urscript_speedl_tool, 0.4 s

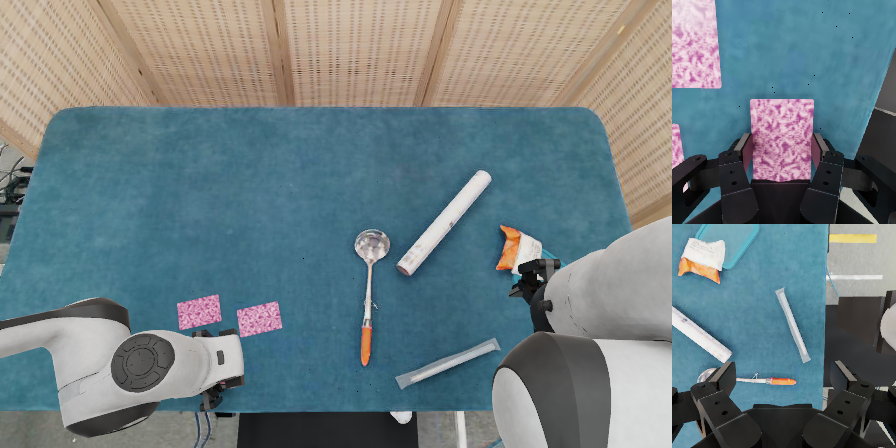R 245 551 72, 1 100 1, -2 1 -100, 85. L -232 855 31, 1 100 1, 23 0 -97, 53. Camera 873, 0 93 37, 100 0 0

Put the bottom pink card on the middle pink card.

speedl(in_tool([0.000, 0.000, 0.000, 0.00, 0.00, 0.00]), a=5) # right
rq_move(0) # right
speedl(in_tool([0.001, 0.000, 0.000, 0.00, 0.00, 0.00]), a=5) # left
rq_move(122) # left
